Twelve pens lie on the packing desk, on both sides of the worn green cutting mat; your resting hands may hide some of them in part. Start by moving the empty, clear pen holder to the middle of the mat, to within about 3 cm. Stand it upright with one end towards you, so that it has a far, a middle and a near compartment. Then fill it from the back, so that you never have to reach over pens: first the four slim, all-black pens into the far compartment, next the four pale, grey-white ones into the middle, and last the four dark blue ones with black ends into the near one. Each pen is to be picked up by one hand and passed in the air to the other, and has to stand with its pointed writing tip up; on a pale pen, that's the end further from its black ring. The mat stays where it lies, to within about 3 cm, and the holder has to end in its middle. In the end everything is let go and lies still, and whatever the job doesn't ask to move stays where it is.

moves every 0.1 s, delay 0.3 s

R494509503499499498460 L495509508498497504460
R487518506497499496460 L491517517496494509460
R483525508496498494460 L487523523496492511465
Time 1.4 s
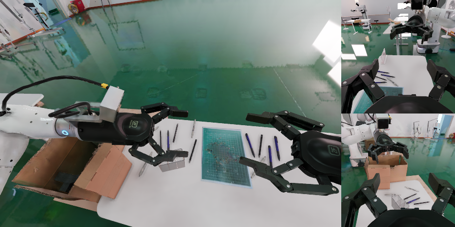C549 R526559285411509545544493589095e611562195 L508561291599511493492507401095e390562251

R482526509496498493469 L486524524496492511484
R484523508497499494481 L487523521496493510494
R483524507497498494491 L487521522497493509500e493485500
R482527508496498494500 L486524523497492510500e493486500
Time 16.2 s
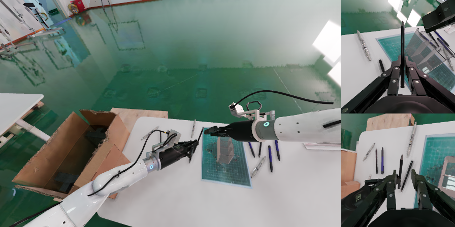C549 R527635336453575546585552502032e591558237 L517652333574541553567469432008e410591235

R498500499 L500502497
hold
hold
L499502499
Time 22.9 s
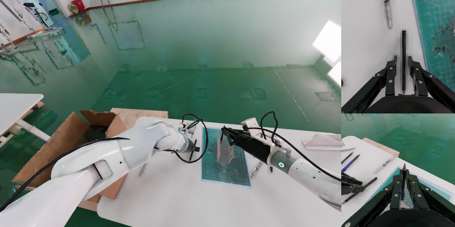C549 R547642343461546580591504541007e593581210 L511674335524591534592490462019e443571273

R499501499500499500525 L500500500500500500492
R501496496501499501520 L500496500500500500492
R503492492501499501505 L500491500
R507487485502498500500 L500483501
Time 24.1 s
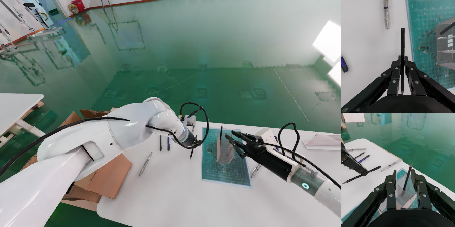C549 R549632329453534582585494552031e594584196 L512658333526593525594482471008e442558280

R481477474516493497500 L510463487486489492493
R479479474516494497500 L509463487486489492493e500471507
R479479475517494497500 L511462486486489492493e498471506
R478480476517494497500 L508464488486489492493
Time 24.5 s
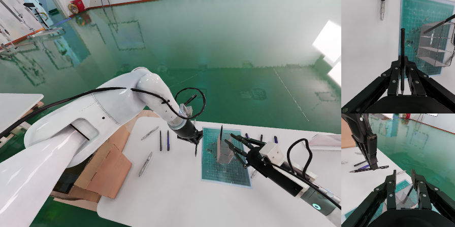C549 R543622318445519582578476558031e591588188 L515643328532594512595469490008e443549283

R480482478516496497500 L506468489488490493493
R486489485509498499500 L506479492493494495493
R489491488507498499500 L505483494494495496493
R490489488510498498500 L503484493492494496493e498486501
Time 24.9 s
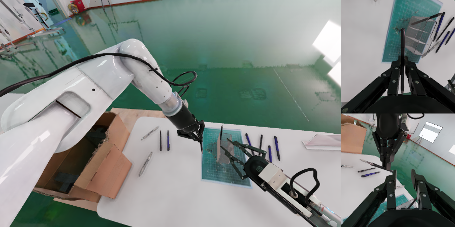C549 R535614308440502580571456555031e585592184 L518629322541591500590459513008e443539285

R489491488509498499500 L505483494493495496493e497485501
R491494491506498499500 L504487498496496497493
R493494493505499499500 L503490498497497498493
R494495494505499500500 L501492497496498498493
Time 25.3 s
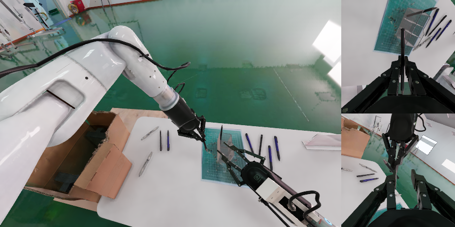C549 R531611303438493578568447550031e581595183 L520622319547588494586456525008e442535286

R494496493504499500500 L502491497497498498493
R494495495504499500500 L504492496497498498493e497493500
R495495494504499499500 L503492496497498498493
R494495494504499499500 L502492500497497498493
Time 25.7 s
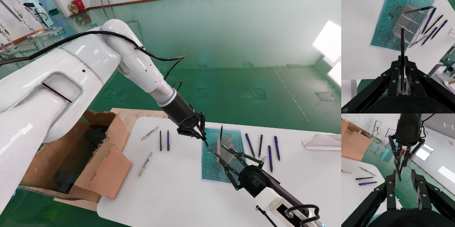C549 R528609300436488576567442547031e579596184 L520619318549587491584455531008e442532286

R496496496 L502494500
R498499498 L502497499
L502499498
L502499499
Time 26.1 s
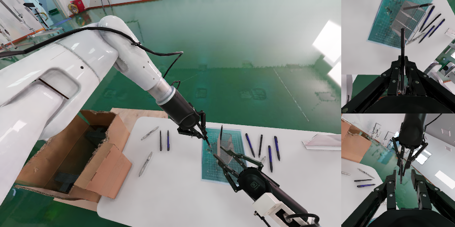C549 R526608298436485575566439544031e578596184 L521616317551585489582455535008e442530286

R499498500 L502499499
R499498500
hold
hold
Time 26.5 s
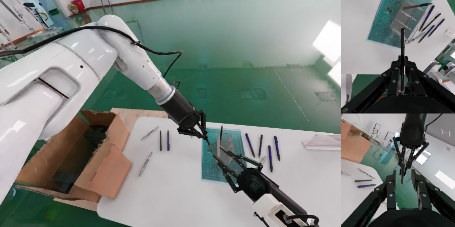C549 R526608298436485575566439544031e577596184 L521615317552585489582455535008e442529286

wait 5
R494499507
R487497514501499501500
R485497516
R486498514
R490500510500500500486
R494500506500500500486
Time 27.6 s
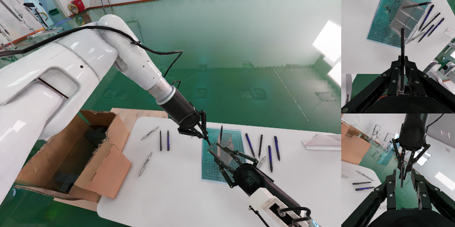C549 R523606302435484574566439544031e576597187 L521615317552585489582454535008e442530286

R497501503500501499473 Le497494500
R499501501500500499480 Le496493500
R500502500500500500491e505498499 L498499501
R500501500500500500493 L498499502
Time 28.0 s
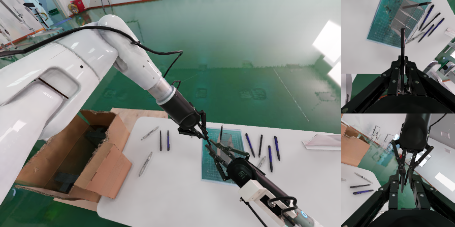C549 R520606305435483574566439544014e574598189 L522615316552585489582454535008e442529286

R501501500499500500493 L498499501500500500516
R501501500499500500493 L499499502500500500516
L494495505501500501513
R500502500 L491490507502500501500
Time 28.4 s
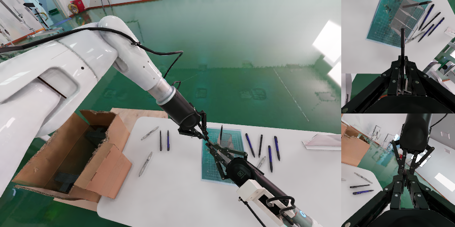C549 R519606306435483574566439544008e575597189 L522615316552585489582454535009e442528286

R503504506495499500493 L484494511504500502500
R507506512490498501493 L478502513505501504500
R512506519486497500493 L473510516505501506500e494492499
R512508522483497499493 L471514517505501507500e494493499
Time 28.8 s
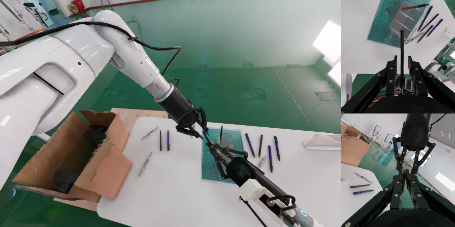C549 R519606306435485574566440545008e577597190 L520613318552585490582454535022e441526286

R514507523484498498493 L471518517505501507500
R513507522485499498493 L472520516506501506500
R511505517489500498493 L477517512504501505500
R511505516490501498493 L476518511504501506500
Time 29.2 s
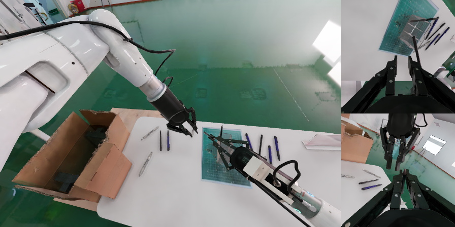C549 R523608314432499573565453560008e585592194 L509618324544589495586459530022e439524286

R511507517487502498493 L475521512504501507500
R513504518488502498493 L474522511504502506500
R513505516489502498493 L473523513504502506500
R513506516488503498493 L473524513505502507500
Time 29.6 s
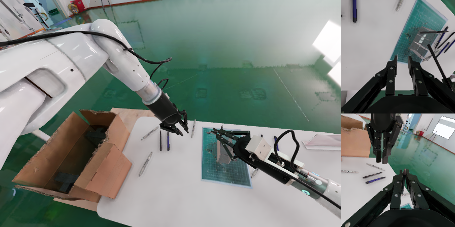C549 R528609321432514572565466568008e593585200 L500625329537593500590464525022e436526286

R513505516488504498493 L473525513505501507500
R513504515489504498493 L473525512504502507500
R513505514489505497493 L472525512504502507500
R513504514490505498493 L474524512504502506500
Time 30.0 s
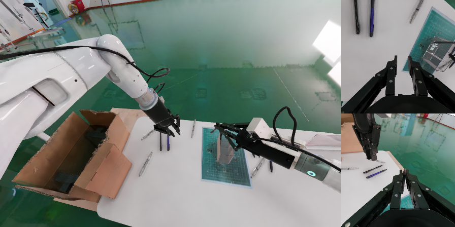C549 R532611328435528571567478571008e598577207 L490634334529596506593470520022e434529286

R514504514490506498493 L475525511504502506500
R514506513489507498493e508477514 L472526512504501507500
R512504511491506497493 L476523510504502506500
R513504511491507498493 L478521509504502506500
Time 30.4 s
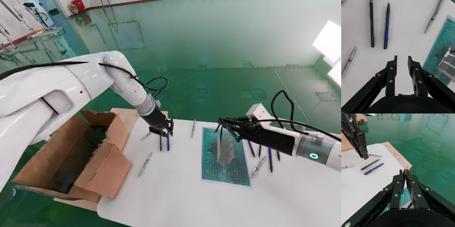C549 R537612334441541569572489568008e602569213 L480644339521597511596478516022e433533285

R512504511491507498493 L479519508504502505500
R509503510493506498493 L482516507503502504500
R506503506495504498493 L485512506502501503500
R505504505496504498493 L488510505502500503500
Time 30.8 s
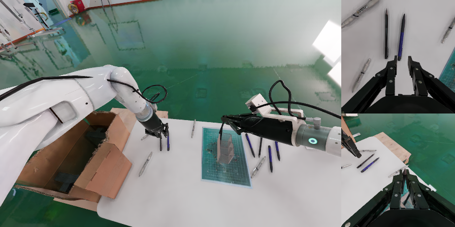C549 R542614339449552568579499561008e604560219 L471653343513598516598485512022e432537285

R505503505497504498493 L489509504502500503500
R504502505497503498493 L490508503
R504502505497503498493 L492506503501501502500
R503502504498502499493 L492505503
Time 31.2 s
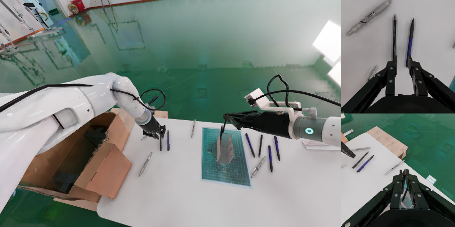C549 R545615342455558567584502555007e604556223 L466658345510598519599488511022e431539284

R502503503498502499493 L493505503
R503503503498503499493 L493506503501500502500
R502502503498502498493 L496505502
R502501502 L498502501
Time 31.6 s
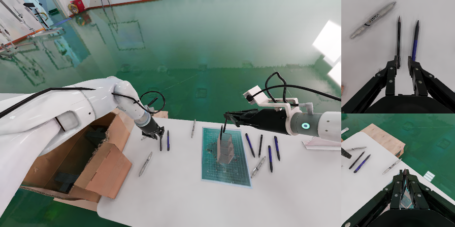C549 R546615344459561567586503551007e603554225 L463660346508598520599490510022e431541284

hold
R501502499
R500502499
hold
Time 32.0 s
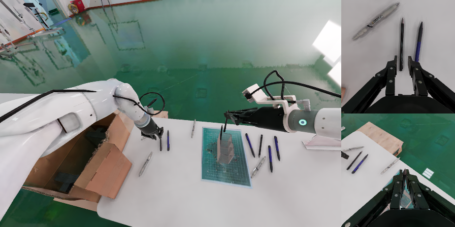C549 R546615345461563567587502549007e603552227 L462662347507598521599491510022e431541284

hold
hold
hold
hold
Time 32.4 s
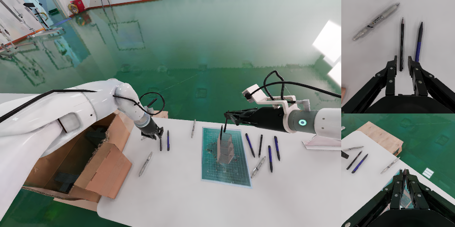C549 R547615345461564567587502549007e603553227 L462662347506598521599491510022e431542284

hold
R501513498 L501511501501501500500
R502526497 L502521502
R502534496 L502525499
R501533497 L504522499
R500529497 L505518499
R500530496 L504515499
R500531497 L504512500
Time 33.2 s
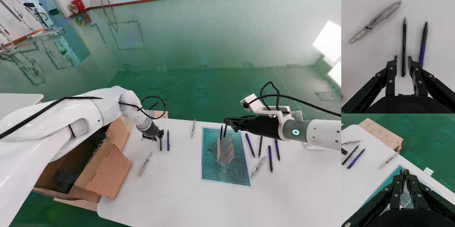C549 R547626344461564566587502549007e601558225 L462669348506597522599492509022e434546283

R500522497 L504508499
R500513499 L503505498500500499490
R500511501 L502504499500500499490
R500512498 L501503499500500500480
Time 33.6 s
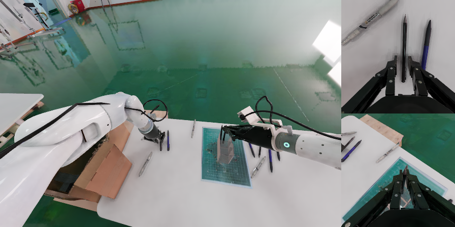C549 R548639342461564566587502549007e599564223 L462674348506597522599492509022e437550283

R499506500 L500502500500500500485
R500501502501500501525 L502501500500500500492
R500500501501500501525 L502501499500500499492
R502496497500500501520 L502497499500500499492
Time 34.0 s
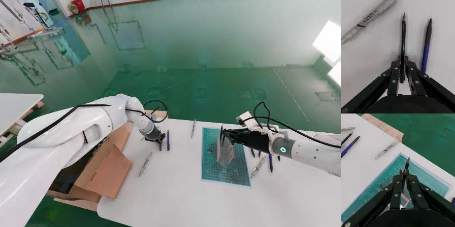C549 R548644341461564566587502549007e597567223 L463675348506597522599492508008e437551282

R504491494500500500505 L499493499
R508483490 L498483501500501499492
R511478486500499500500 L497477502500502497492
R510478486499499501500 L503478504503505492492
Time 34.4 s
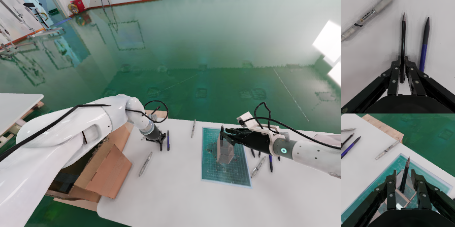C549 R548644340460563567587503549031e598567221 L464675347507597522599491508008e436550282

R506479487498500502500 L509482505505508489492
R501480490497500503500 L513486505507508487492
R499483490497500503500 L518489503508508486492
R495485491497501503500 L523491500509509486492
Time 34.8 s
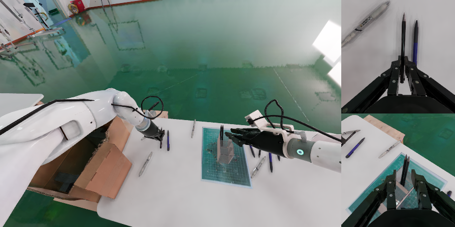C549 R551636335459564565587505549031e603563217 L466667348516596523599484500008e427547282

R493487492496501503500 L526491501509508486492
R492488494496500502500 L529492498509508486492
R491489495496500502500 L532492496510507486492
R494494496 L518496496506503492492
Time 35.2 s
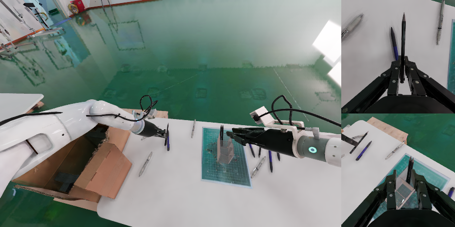C549 R550629331457565563587512548031e606559216 L476662350538587531592466482008e412550275

R493495497498500502500 L518496494506503493492
R491494497497500503500 L527491495510505491492
R492493498498500502500 L522495491507503492492
R491494498497501502500 L521494492507503493492
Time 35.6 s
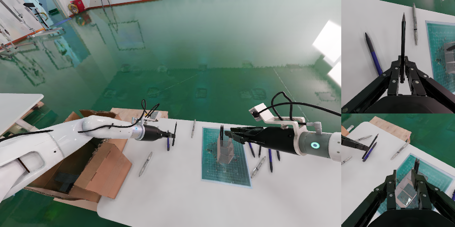C549 R547625329455566560587516547031e607556217 L487659348554576536584456468008e406558269

R489495498497501502500 L526490491510504492492
R490495499498500502500 L525492489508503493492
R491496498497500502500 L525492487509502493492
R490496499497501502500 L528487487512503493492
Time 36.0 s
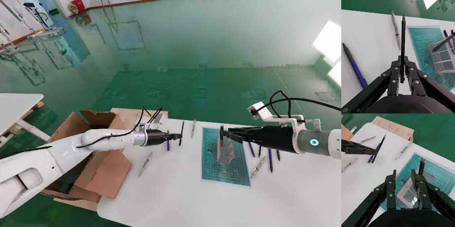C549 R543623328454567558587522545031e607554219 L498655346564564541576453456008e403565262

R489495499498500502500 L525492484509502494492
R490497499498500501500 L524489485510501494492
R489496499497501502500 L526486483512501494492
R490496499 L523490483509501494492
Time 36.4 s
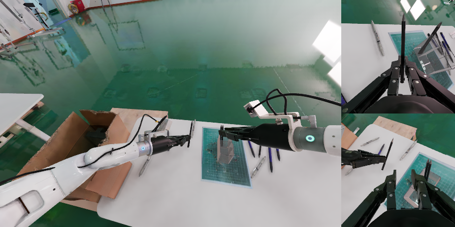C549 R539621328452568555586526543031e606553221 L508651340572552547569454444008e403576252

R492497499498500501500 L518490485509500495492
R493498500498500501500 L516489486509500496492
R493498500498500501500 L516491484507500496492
R495498500 L511492490505499497492
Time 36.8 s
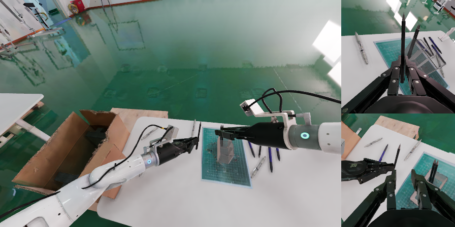C549 R535620327451569554586529541031e605552223 L518646335576538553565461435008e407587239

R496498500499500501500 L509494491504499497492
R497499500 L507494493505499498492
R497499500499501501500 L506496492504499498492
R497498500 L505496494503500498492
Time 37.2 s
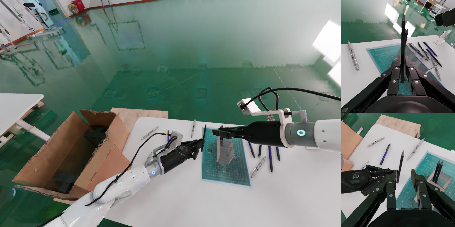C549 R533619327450569552586531540031e604552225 L523642330577529556563466431008e413595228

R497498500 L504497495502500498492
R497498501 L503497495503499498492
R497498501499500500500 L504497494503499498492
R498498501 L504498495e503502494
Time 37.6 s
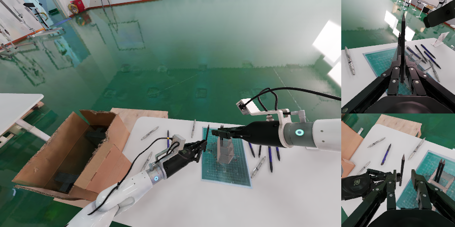C549 R532619327450570551586533539031e604551225 L525640327578524558563470428008e418598222

L501499498e498499500
hold
L497500502
L498500502
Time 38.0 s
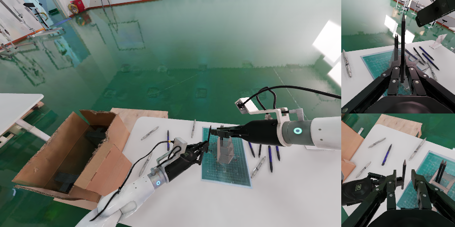C549 R531619327450570551586533539031e604551226 L527639325578521559563471428008e421600218

L498500501
L498500501
L498500501
L498500501
L498499502
L498499502
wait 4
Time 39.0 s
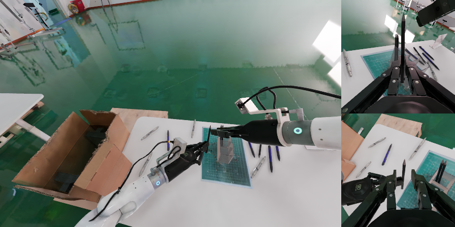C549 R531619327450570551586533539031e603551227 L527639325578521559563471428008e421600218

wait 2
R496507505
R491514510
R489516510
R490514509
R493510507500500500486
R496507504499500500486
R499503503500500500473
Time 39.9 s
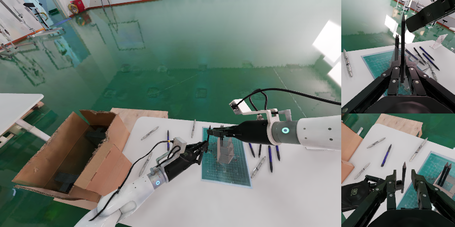C549 R528623330450570551586533539031e600553229 L526639325578521560563471428008e421600218

R499501501500500500480
R499500500500500500491
R500500500500500500493
R500500500500500500493 L500500499500500500524
